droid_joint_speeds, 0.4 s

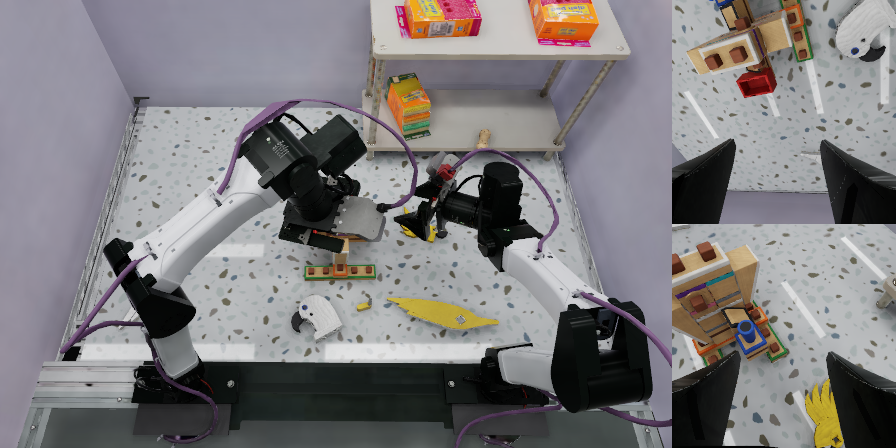R joints 10 72 39 11 -49 -18, 319 -132 178, 48 84 -26, 87 -49 0, 70. L joints -52 102 118 -91 1 55, 227 57 269, 14 -23 -96, -94 28 -20, 70. Camera -170 15 961, 49 0 -87, 0 -100 1

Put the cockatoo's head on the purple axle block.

[0.00, 0.00, 0.00, 0.00, 0.00, 0.00, 0.18, -0.05, -0.15, -0.44, 0.02, 0.16, 0.60, 0.18]
